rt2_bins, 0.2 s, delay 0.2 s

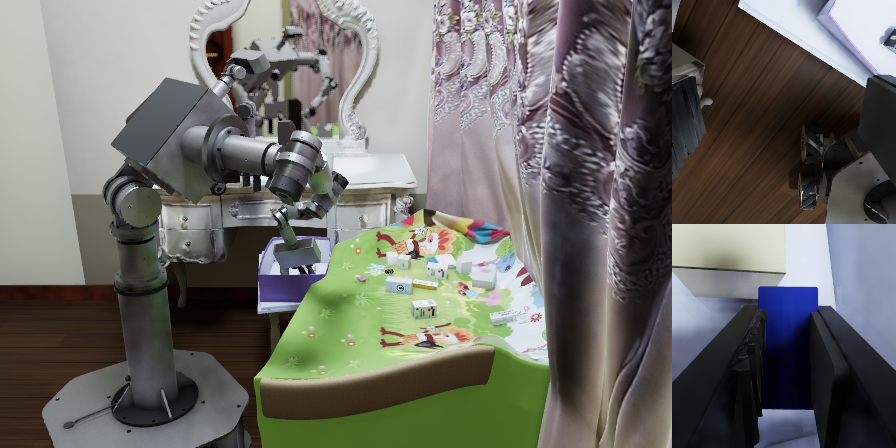R 372 89 -36, 47 15 -87, 68 -69 25, 17. L 351 451 212, -1 0 -100, 3 -100 0, 72. Camera -655 -1512 852, 55 76 -34, 81 -58 0

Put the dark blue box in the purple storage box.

0 128 129 123 128 128 128 141 128 128 128 128 128 128 0
